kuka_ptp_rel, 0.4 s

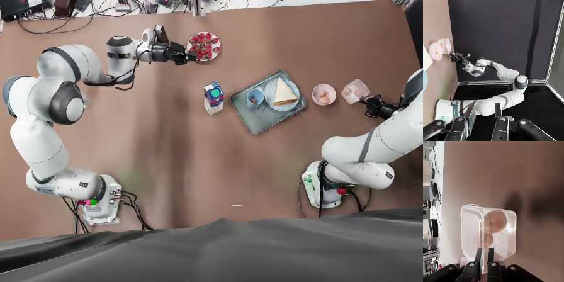R joints -38 16 -22 -147 82 117 -70, 352 -776 74, 72 41 -56, -50 -26 -83, 10. L joints -15 25 -9 -112 -97 93 47, 482 46 342, -24 -96 10, 2 9 100, 30. Camera -143 3 1304, 26 -1 -97, -6 -100 -1

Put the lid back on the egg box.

R: PTP_REL {A1 -0.19, A2 1.69, A3 0.23, A4 0.59, A5 0.93, A6 -0.40, A7 -1.20}
R: GRIP(0.5)
L: GRIP(29.6)
